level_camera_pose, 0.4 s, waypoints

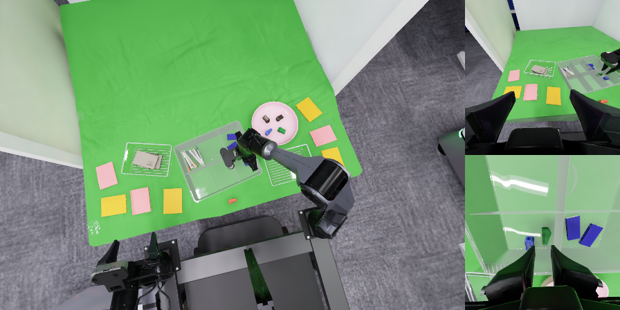R 53 836 189, -1 100 1, -41 -1 91, 28. L -283 632 -107, -18 51 84, 98 3 19, 100. Camera 884, 0 97 22, 100 0 0
R513709297499600501459499591028 L429658223482551584598503519100

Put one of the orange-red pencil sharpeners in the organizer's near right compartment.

R525697295500600500492500600040
